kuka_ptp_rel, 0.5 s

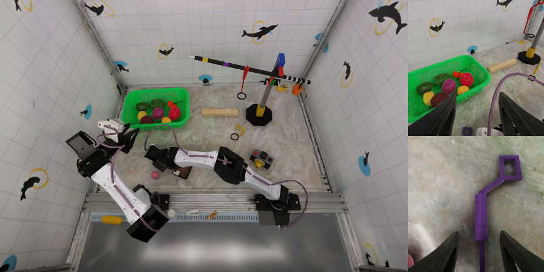R joints 74 144 120 -35 13 13, 211 262 24, 37 41 -83, 82 -57 9, 41. L joints 45 46 59 -60 68 45, 216 305 326, 85 -47 -25, -49 -87 -2, 42. Camera -177 1 945, 50 4 -87, 1 -100 -4

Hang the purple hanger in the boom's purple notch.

R: PTP_REL {A1 -0.19, A2 1.39, A3 0.80, A4 0.93, A5 -0.01, A6 -0.25}
R: GRIP(39.8)
L: GRIP(42.3)
